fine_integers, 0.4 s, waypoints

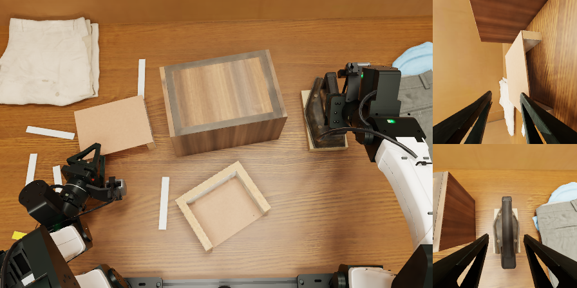R 393 -259 169, 63 0 -78, 1 -100 1, 59. L 308 301 97, 92 -28 -28, -28 5 -96, 47. Camera 27 23 907, 35 0 -94, -2 -100 -1
39342,-25870,16936,29553,178,10465,5910,30830,30057,9734,-12619,16448,-12724,4694

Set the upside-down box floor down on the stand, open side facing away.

39340,-25884,16760,29575,225,10432,5834,29829,28674,6425,-11894,17216,-12996,4576
